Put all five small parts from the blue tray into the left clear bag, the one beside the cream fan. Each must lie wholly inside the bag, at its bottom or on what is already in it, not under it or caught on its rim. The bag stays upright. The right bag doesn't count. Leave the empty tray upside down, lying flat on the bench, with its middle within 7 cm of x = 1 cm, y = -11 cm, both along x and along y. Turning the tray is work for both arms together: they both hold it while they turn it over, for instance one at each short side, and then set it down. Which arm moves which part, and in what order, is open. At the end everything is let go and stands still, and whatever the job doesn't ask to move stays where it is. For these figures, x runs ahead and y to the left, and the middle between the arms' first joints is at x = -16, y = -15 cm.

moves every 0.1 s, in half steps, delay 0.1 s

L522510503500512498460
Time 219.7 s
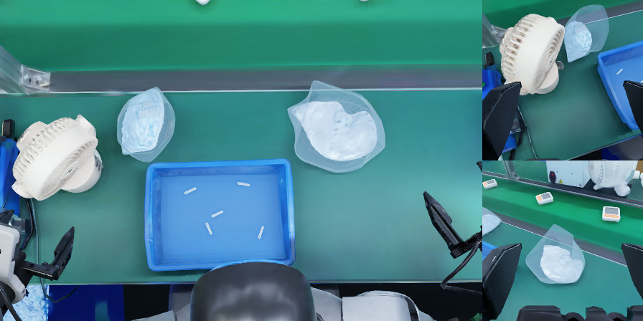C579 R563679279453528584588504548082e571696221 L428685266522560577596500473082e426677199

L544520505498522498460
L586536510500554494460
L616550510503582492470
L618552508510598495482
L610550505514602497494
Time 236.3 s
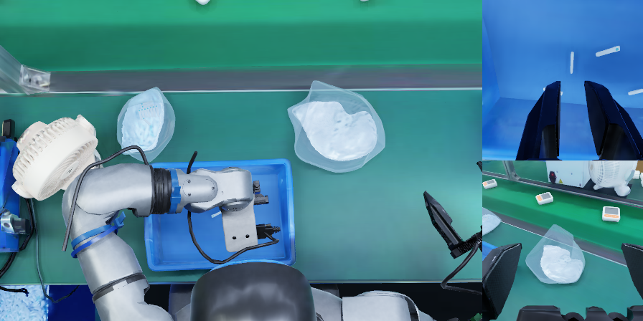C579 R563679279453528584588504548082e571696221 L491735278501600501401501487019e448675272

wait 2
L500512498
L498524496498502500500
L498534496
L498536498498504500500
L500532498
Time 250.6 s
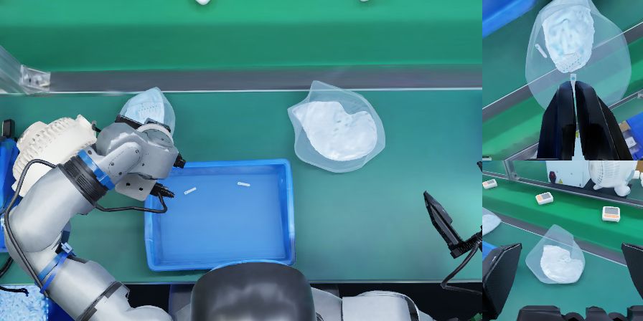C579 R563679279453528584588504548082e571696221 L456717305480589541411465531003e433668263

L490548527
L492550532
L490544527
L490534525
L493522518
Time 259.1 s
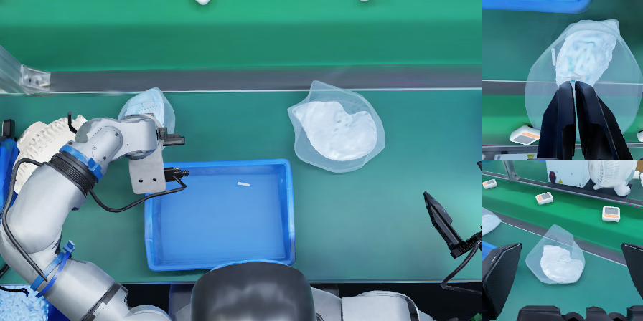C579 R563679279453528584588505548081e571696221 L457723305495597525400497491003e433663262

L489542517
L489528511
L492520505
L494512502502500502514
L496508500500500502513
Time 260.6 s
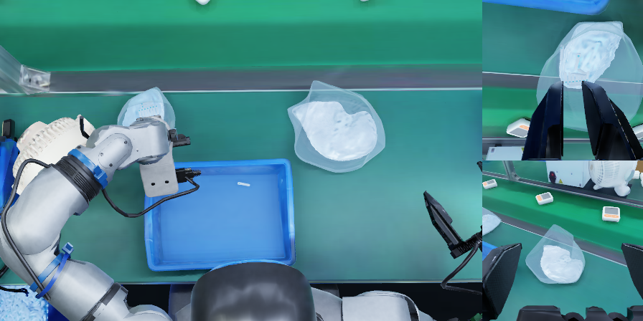C579 R563679279453528584588505548081e571696221 L463715301492596526402498478014e434661262

L575478455495442484500
L571484461497442486500
L567496464499442486500
L564502468499440486500
L560514470501438486500e566498538
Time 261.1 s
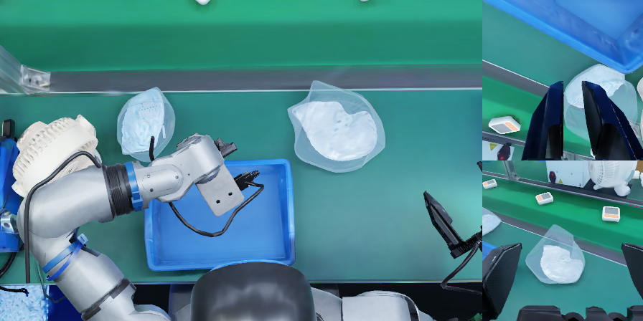C579 R563679279453528584588505548081e571696221 L480713292493598521419507441014e443663268

L560522470499436486500e576504537
L556552470499434488500
L554574472499432488500
L541586483501448490500
L522584499504464494500
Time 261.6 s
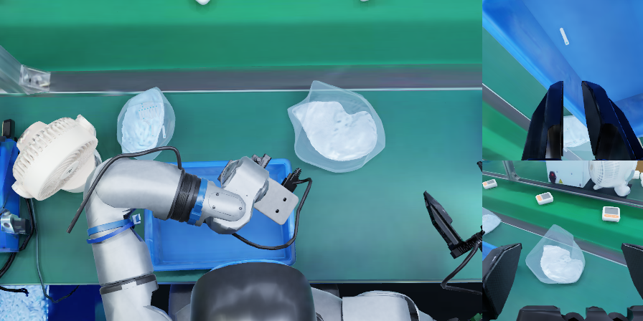C579 R563679279453528584588505548081e571696221 L494726283495599514452509413014e458671275

L507562509506482498500
L503542510506494500500
L499518510506498500500
L502508504
hold
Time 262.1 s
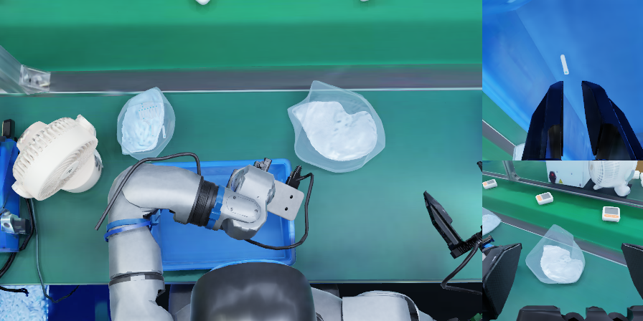C579 R563679279453528584588505548081e571696221 L495736284493599515460511409014e462680275

hold
hold
hold
L502512504502504498500
L501522508
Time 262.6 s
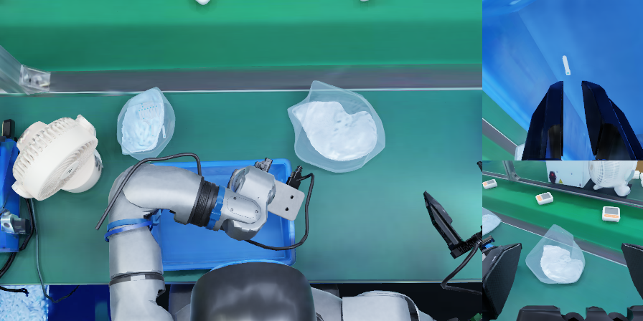C579 R563679279453528584588505548081e571696221 L495736285494599516460512409014e462681274

L499530510
L499534514
L499532510
L500528506
L502518504
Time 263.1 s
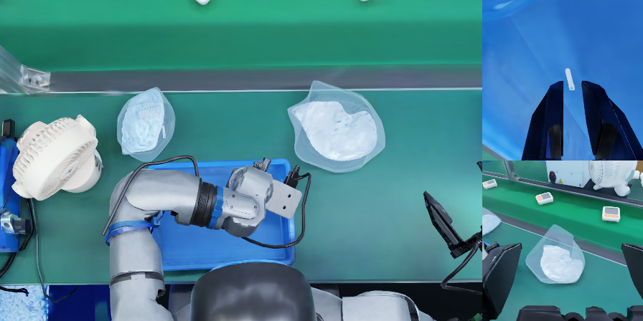C579 R563679279453528584588505548081e571696221 L495743286494599516459512409014e462685274

L500510502
L500508502
L500508502
L502508500500504500494
L502508500500504500494
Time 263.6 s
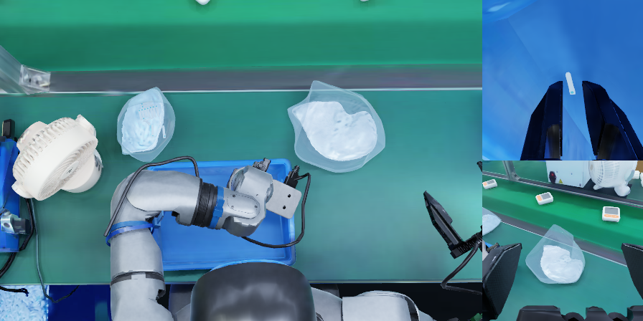C579 R563679279453528584588505548081e571696221 L495743286494599515460512409013e462686273

L502508502502502498492
L502508504502502498495
L504508506
L503502508506502496500
L504502506506502496500
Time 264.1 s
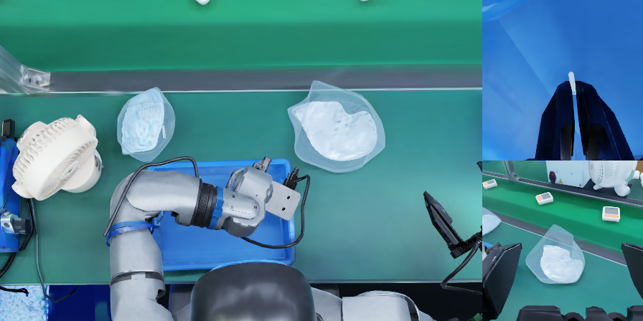C579 R563679279453528584588505548081e571696221 L495744285493599514459510409004e461685273

L504502506506502496500
L502486506504502498496
L502472504
L494432500
L488402495498502500497
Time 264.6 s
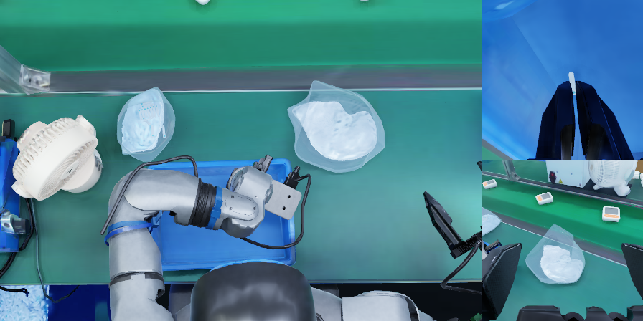C579 R563679279453528584588505548081e571696221 L495739286494598517458513410004e459681273

L462386501500506500497
L444386502500510500497
L413410516504512500497
L402432523506516500497
L389464535508514501497
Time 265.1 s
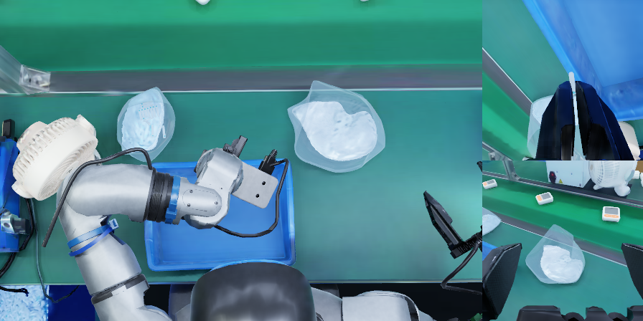C579 R563679279453528584588505548081e571696221 L478716291494597523455518412004e445665269

L391480543512516501497
L405498548512512499497
L418506551512508499497
L451510539508508499497
L464506532506504500497
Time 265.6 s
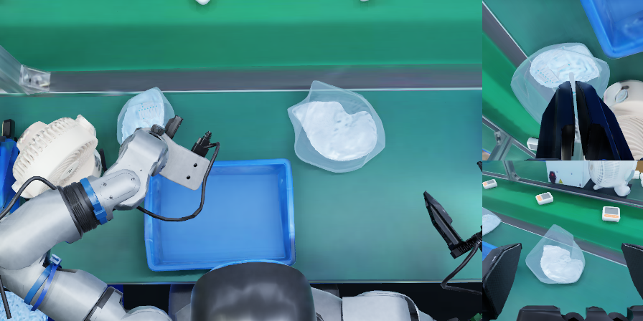C579 R563679279453528584588505548081e571696221 L458715301496595531450525417004e429663257

L485502517
L489500509
L494498504
L496498502
L496498502
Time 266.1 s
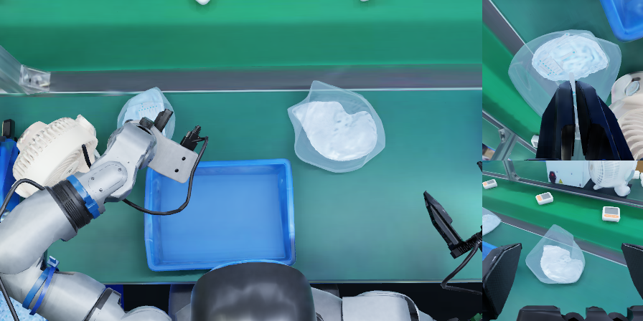C579 R563679279453528584588505548081e571696221 L457715303497595532448526419004e428663255

L496498502
hold
hold
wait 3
L501518508
L501538514
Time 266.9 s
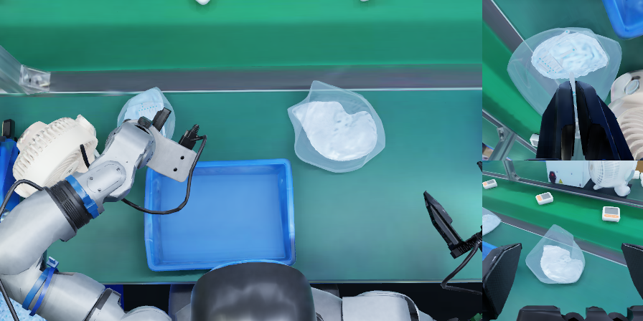C579 R563679279453528584588505548081e571696220 L456716303497595532449526418003e429664256

L499554520
L497558522
Re499492480 L499548522
Re500488476 L499540518502498500498
R496496500 L497526512
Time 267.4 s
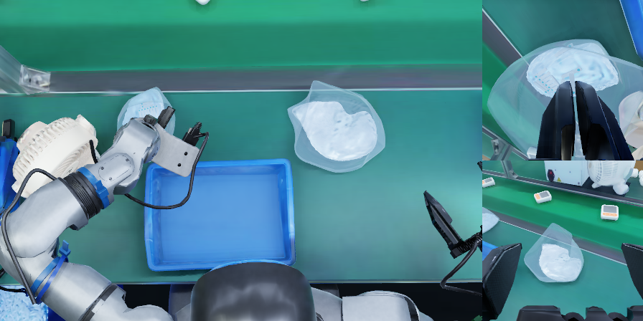C579 R563680279454530583588505547081e571696219 L457727307498595532450526418003e430668259

R498494502 L497518508
L500508506502502502514
L502504502500502502510
L500502500500502502506
hold
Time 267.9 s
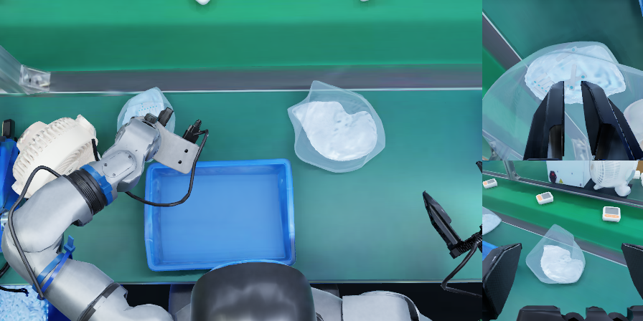C579 R563679279453529584588504548081e571695218 L456729308497595532450527417013e431670260

hold
hold
R486514501500502498474 L501480492
R472526504500502496474 L501460486
R451540507501504492486e467534488 L500428468493498483500
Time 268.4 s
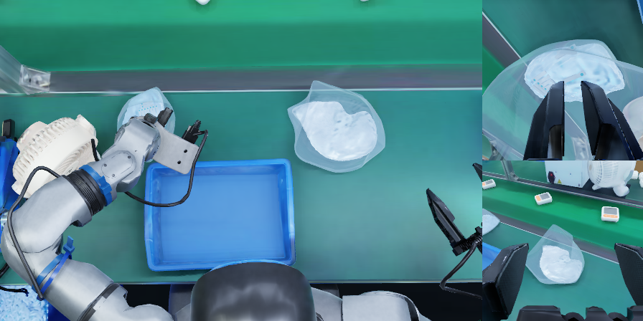C579 R562681279455528585589503546057e569696216 L455727307496594533449526418013e430669258

R439548510501504488500e459536483 L501406454486496465500
R443542506503502488500 L506418442476490434500
R453532507503502490500 L514440439472488412500e463502425
R464520504503500492500 L520460439477480398540e469514424
R462510505506498496500 L518460447485470395540
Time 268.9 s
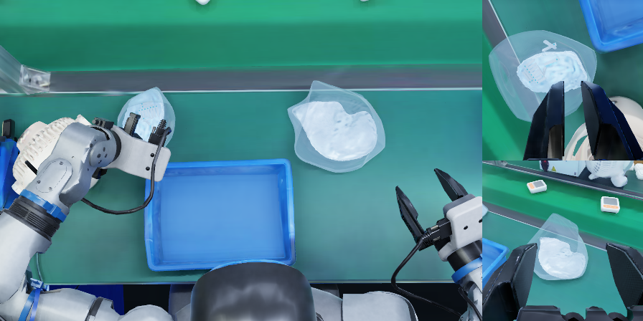C579 R554691280463535586591497541056e564694208 L453715294536592518474528408026e423664244

R463502510512498499500 L521460453497462398530
R463502510512498501500 L519470453501456398511
R463502510512500503500 L515482451501454400500
R465506508508504505500 L511486453501452400500
R459512507506506506500 L501494456497448402500
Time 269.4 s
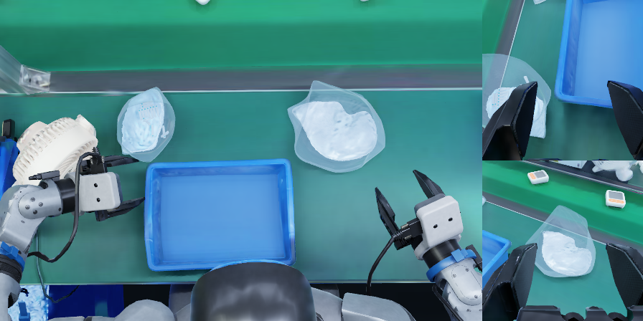C579 R548696281464536586591493541056e568669200 L456712281581548533525523406056e420667231

R455516507506510506500 L493500457490446403500
R452520505503514514500 L488512463478446410500
R454524501499518520500 L482520465467450420500
R462524497494518524500 L482532471447454430500
R470526492488516525500 L482540475432458435500e500522472
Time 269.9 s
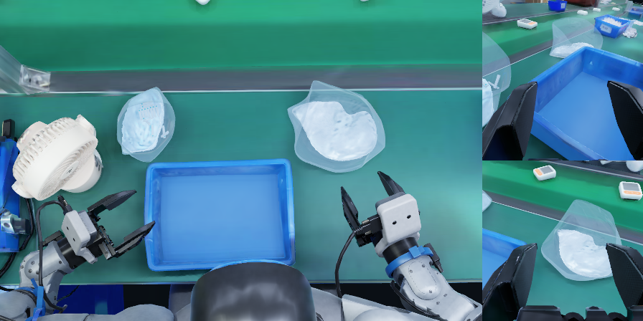C579 R536703282465535587593501537056e578656221 L456715273580501559558475422056e419676230

R477534486480516533500 L487546481426466445500e500504470
R475548478469514540500 L495540490431472453500
R466572468450510561500 L500530502436480466500
R453584461439502576500 L500534498432484475500
R453586461434492582500 L504526504443488482500
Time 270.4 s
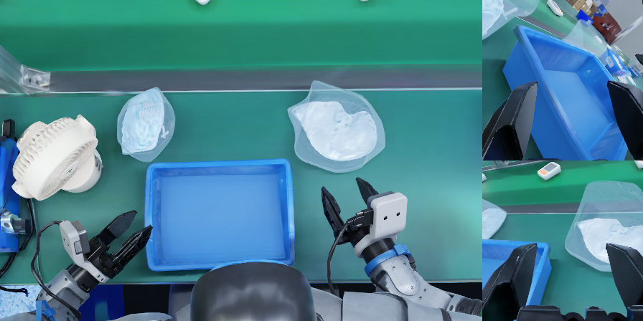C579 R530712280460540582588540524056e581667227 L455725269568515572555425464056e419677224

R452578463436486580500 L507518511453492485500
R458574469439480570500 L509512517463494487500
R456572473442476562500 L511512517463496487500
R457562479453476547500 L513512515469496490500
R459554485460480535500 L513516511470496492500
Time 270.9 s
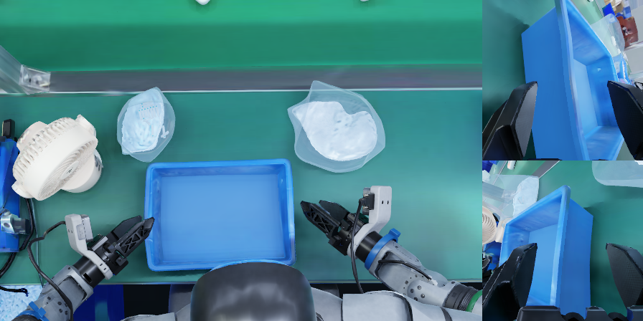C579 R521728276429542556556583508056e580677229 L456730272565531569549413492056e420677218

R465538490475486520500 L511516509478498495500
R472528492485490511500 L512518505482500495500
R480512495494494506500 L508514499490500497500
R486502495e495516492 L507510492492500497500e505512488
R490496495e497508490 L505510486492500497500e503508488
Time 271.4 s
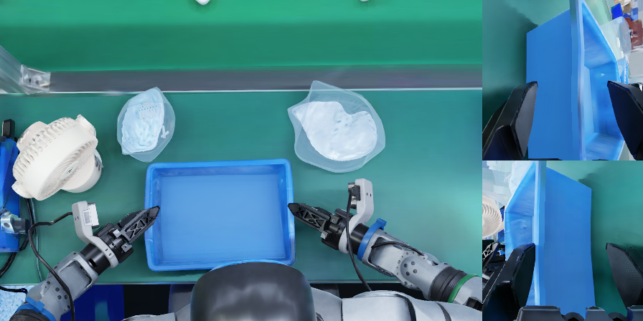C579 R517735275423543547549587500056e579684231 L457732274565535567547412500056e421681216

R492492499 L503504490
R492490503 L503504492
R490492501 L503504492
R492492499 L503504492
R494494498 L502502494
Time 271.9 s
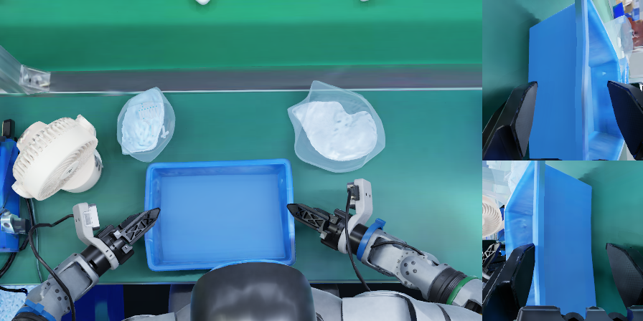C579 R516734275422542546548588500056e579685230 L457732274565536566547412501056e421681215

R496496500 L502500496
hold
hold
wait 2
R490502499 L508502501
R482504499 L518506501
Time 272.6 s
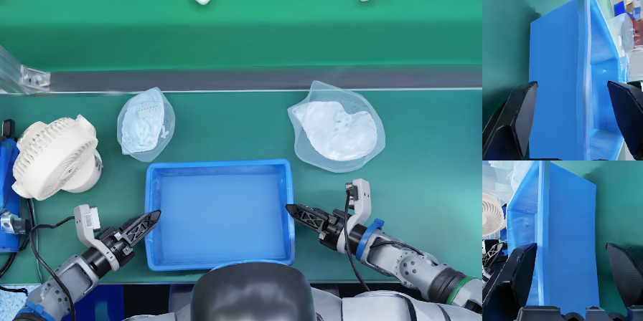C579 R515734275422541546547588501056e578686230 L458732273566537566547412502056e421682214

R482510499500500500495 L520512503
R486514497500500498495 L516514501e513534481
R494516498500502498493e489522485 L510514499502500502495e516534477
R498516498498502496494e489520483 L504512498500500504495
R500514500500500496493 L502510500500502504493
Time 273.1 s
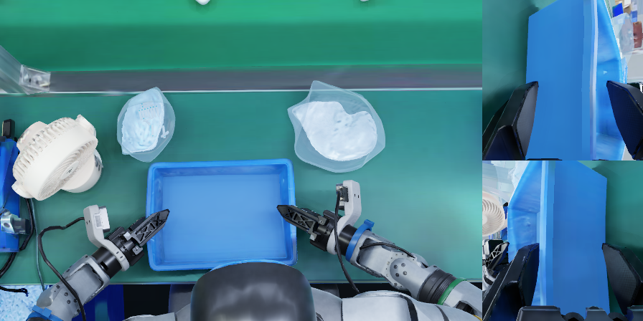C579 R512736275422541547547588501047e577690229 L461735273565536567546411502052e423687212

R500510500500498498493 L504508500500502502493
R498510498500500500493 L506508500502500500493
R496508498498500500493 L508506499500500500493e513522485
R492506497498500500493 L510504497500502498493e515524483
R488504495498498502493e491514489 L510502497500504498493
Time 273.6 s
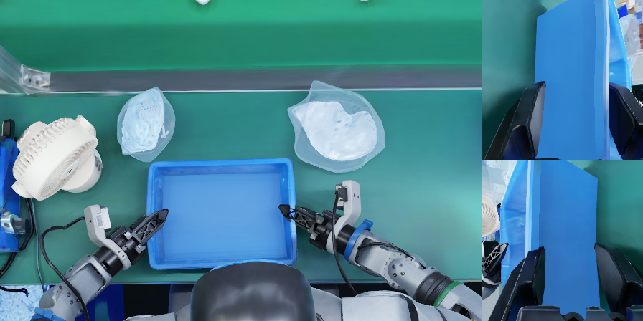C579 R512737275423542548549587502037e575692227 L461736274563537568548412503040e424689210

R489500491498496502495e491514485 L513498493500506498493
R489496489498494502495 L515494491500506498493
R490482477498488502506 L521478479502508496493
R488468467498484504500 L524462470504508494495e508484468
R488450465516478505500 L526444468524510496495e517486453
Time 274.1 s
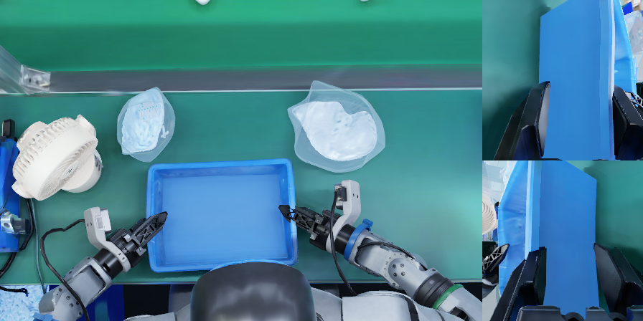C579 R513737273423544545551586503036e576691226 L461736271563540567550414504036e426689207

R488436473534474508500 L524428476544512497506
R487426481550466507500 L523420482560518502500
R489420491558462504500e508476495 L525416486564524506500
R488422497560460500500e508480501 L527420486559532512500
R490426499562458498500 L527426482555538520500
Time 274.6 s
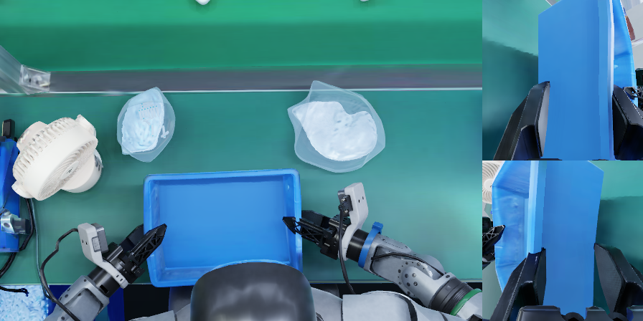C579 R513725271414533540549577540036e578684225 L462722268566519573555422470036e428686200

R488436499558458496500 L527440482546542525500
R488444501556462496500 L527450484540544531506
R488454501550466495500 L525462486530544538500
R488462499548468495500 L525468488523544542500
R488472495544468495500 L523474490519540545506
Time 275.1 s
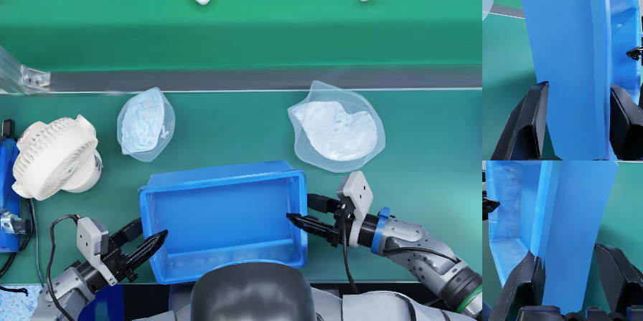C579 R514717274410529531542549576038e580681227 L463715267577525559562450440038e427681200

R488478493545468493506 L520478493517538547500
R488482493545468491500 L518482493523532548500
R489484491547470489500 L516482497529528546500e500490498
R489484491549472485500e496514496 L514484499539520541500
R489486491553474482506e496512494 L514486499546516537500
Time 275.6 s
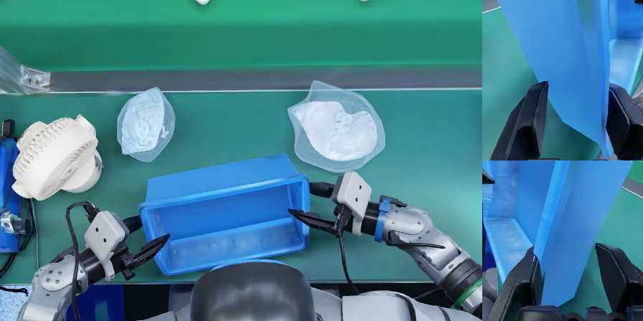C579 R514716277409532528534516593039e579682229 L464714266572546551564483425039e425676201

R489488491554476476500 L514490499552514534500
R491490491554480474500 L516490499554514532500
R491490489554484476506 L516492497552514530500
R493492489554488478500 L516492495552514528500
R493492489555488484500 L517494493552514526500
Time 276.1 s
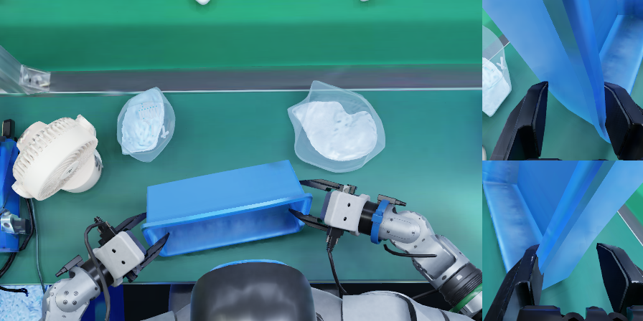C579 R515716278415540534525474593041e579683226 L463714267562543565561526425039e431680195

R491492489555488490500 L515498491553514524500
R491496487555486494500 L515502489550514525500
R493504485555486494506 L515504485546514525500e529530486
R493508483555484494500e480536475 L515508485544516527506e527530490
R493512483553484492500 L513512485544516527500
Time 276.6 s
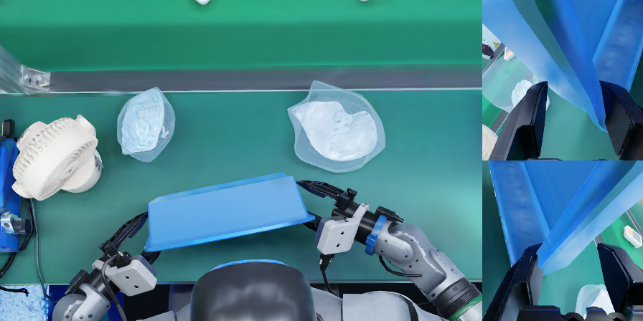C579 R515715279416528546521438576042e576688221 L462714268557528577551562440040e438688190

R493514482553482490500 L513516485544514527500
R495520482551482487506 L513520483542514527500
R495524484549482489500 L511524485540516525506
R495526484547482491500 L509526485540518525500
R493528483545478493506 L509528485536516525500
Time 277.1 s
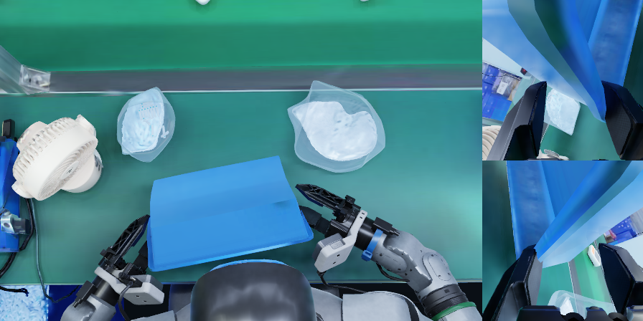C579 R514718279414513549513412547044e571696220 L461717268556510582536587465041e445699192

R493530483543476493500 L509530485534514524500
R493532483541472493500 L509534485530514524506
R493534483536470494500 L509536483528516526500
R495536484535464492506 L509538483524516526500
R495538484531460492500 L509542483520516525500e503518522
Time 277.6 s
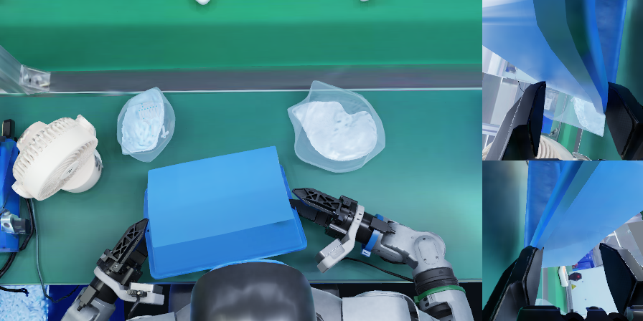C579 R514722279407502537504401515046e568702227 L459720268558494581519598494042e449709199

R493536483523454492500 L509546483510518525500e480494505
R493536483515452489500 L507546486504518526500
R501536486508466476500 L509546493496514532514
R505540486503482462500 L507550492489510539500
R505536490503494456500 L507534492491506538495e481476481
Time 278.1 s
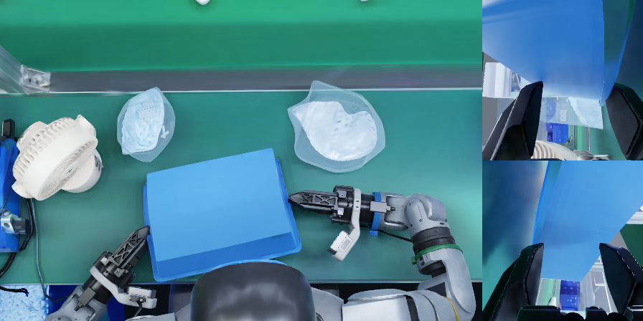C579 R514730277402514512486401500044e568702239 L457730266564507576494600495055e447708201

R504530498507498458500 L502532496493506540493e477472478
R502518502508498464500 L498530498491504540493
R506520506508498464514 L498522504495502538495
R508522505506500468500 L498520500493502538495
R508522503504500472494 L498520498494502536500e487476483
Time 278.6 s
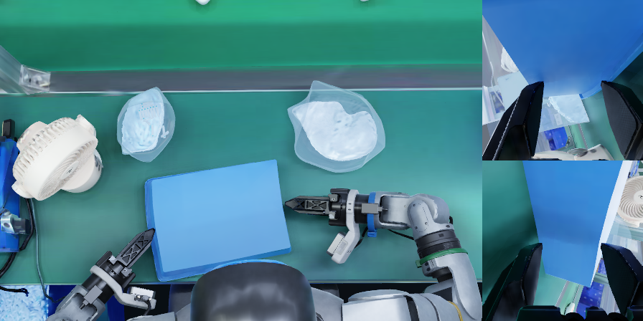C579 R515736277410541511458409494055e570700237 L455737266560533573463592489043e444704198

R512516505503502482493 L496510498496502524500e481472487
R520520505501502482493 L498504498499502512500
R532520502499504484495 L488498495
R542516501499504486495 L481494491
R554500498497504486500 L469478488
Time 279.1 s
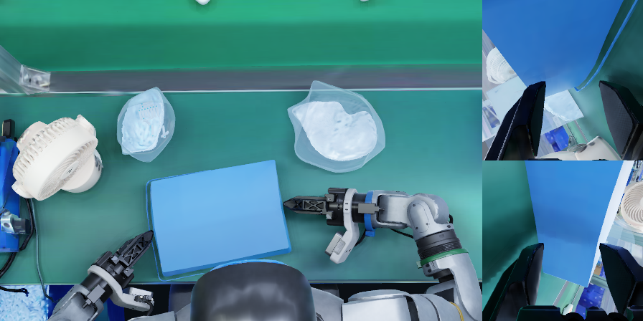C579 R516735277411543511456411491044e571698237 L453738265556542571451586488043e440699196

R559484494497502488500 L463462485e466454492
R536448494 L467450486e467448488
R524440498500500506500 L472446492
R512458499500502506500 L486460501504496496500
R502474502 L494478502
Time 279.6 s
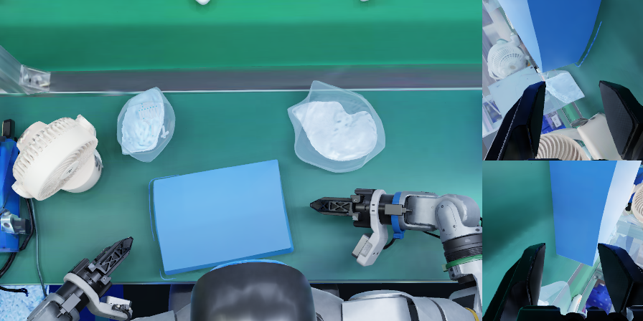C579 R526730276415551512448415493042e575692235 L446730262556542571451586487043e436692194

R498488504 L500492500
R500492502
R500492502
R500492502
R500494502
